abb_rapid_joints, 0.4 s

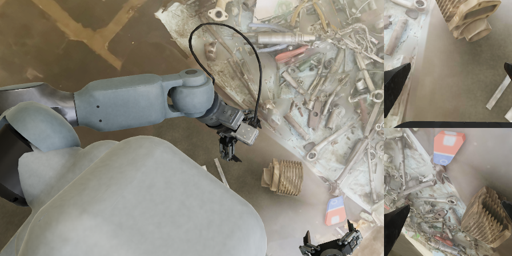R joints -70 9 -35 115 -156 14 -24, 245 -307 150, 54 18 -82, -76 52 -38, 101. L joints 61 -61 12 -99 16 29 48, 299 -33 130, 9 -59 -81, -99 -12 -3, 100. Camera 78 -5 1373, 13 10 -99, 60 -80 0
T_ROB_R: MoveAbsJ [-70.1,9.2,-34.7,115.4,-155.9,13.9,-23.6], vmax, fine, tool0;
T_ROB_R: g_MoveTo 100.9;
T_ROB_L: MoveAbsJ [60.8,-60.5,11.7,-99.1,16.1,29.2,47.7], vmax, fine, tool0;
T_ROB_L: g_MoveTo 100.4;

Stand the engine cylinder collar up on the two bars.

T_ROB_R: MoveAbsJ [-70.2,9.2,-34.7,115.4,-156.0,13.8,-23.6], vmax, fine, tool0;
T_ROB_R: g_MoveTo 101.4;
T_ROB_L: MoveAbsJ [71.7,-68.7,5.9,-97.9,12.8,27.1,36.2], vmax, fine, tool0;
T_ROB_L: g_MoveTo 101.4;
